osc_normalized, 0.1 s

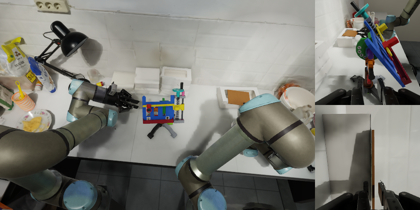R 587 -566 88, 100 -9 1, -1 0 100, 20. L 444 93 241, 9 -86 -50, -100 -10 -1, 27. Camera -96 -38 1053, 56 2 -83, 6 -100 2

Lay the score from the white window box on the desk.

[0.000, 0.000, 0.000, 0.000, 0.000, 0.000, 0.56, 0.000, 0.000, 0.000, 0.000, 0.000, 0.000, 0.38]
